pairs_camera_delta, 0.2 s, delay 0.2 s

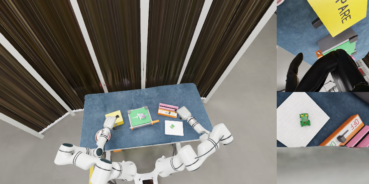R 349 204 1272, -34 46 82, -57 -79 21, 47, tips -20 91 117, -35 129 136, -30 86 77, -42 85 60, -61 80 54. L -178 262 1212, 55 31 77, 17 -95 26, 90, tips 16 74 133, 33 151 143, 31 83 84, 45 84 68, 61 80 58. Camera 1296, -3 -55 -83

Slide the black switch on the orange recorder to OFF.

R: position x=-20 y=-10 z=+18 rotation rx=+0.0 ry=+1.7 rz=-9.3 grip=-1 | L: position x=+49 y=-16 z=+12 rotation rx=-3.8 ry=+2.0 rz=+3.9 grip=-2
